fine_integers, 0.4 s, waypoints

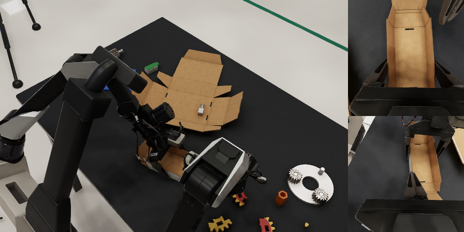R 287 -171 67, -12 75 -65, 96 26 11, 0. L 318 -85 20, 18 -65 -74, -96 -28 1, 97. Camera -106 -516 964, 45 47 -76, 72 -69 0
28733,-17081,6733,-14215,-19538,-7795,0,31785,-8500,2040,20630,-15382,7905,9700

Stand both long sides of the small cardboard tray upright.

29915,-17641,7064,-14842,-20157,-6958,0,31748,-8299,1661,20727,-15441,7803,9700
